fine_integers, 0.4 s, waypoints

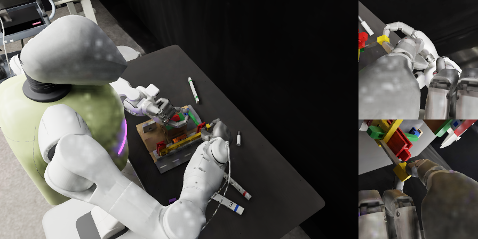R 489 -113 141, 5 74 -67, -100 5 -1, 11, tips -38 -83 195, -35 -100 194, -20 -74 103, 1 -77 96, 20 -84 87. L 401 -81 248, 90 -42 15, -44 -82 36, 33, tips -47 72 200, -44 113 200, -20 74 102, 0 76 96, 18 82 86. Camera 68 -598 1023, 30 52 -80, 86 -50 0
48941,-11313,14142,-16751,17553,7290,1111,-3793,-8320,19513,-3540,-10045,19444,-1974,-7427,10293,89,-7708,9629,2016,-8400,8662,40130,-8060,24772,17282,-568,18564,3258,-4653,7195,19992,-4364,11285,19969,-1963,7379,10168,18,7577,9629,1763,8187,8622

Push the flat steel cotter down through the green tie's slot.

48954,-11047,13507,-16672,17505,7187,0,-3800,-8307,19522,-3543,-10056,19449,-1975,-7429,10291,89,-7709,9629,2016,-8400,8661,40127,-8060,24790,17289,-571,18565,3551,-4643,7218,19984,-4351,11250,19957,-1961,7375,10171,18,7578,9629,1761,8190,8620
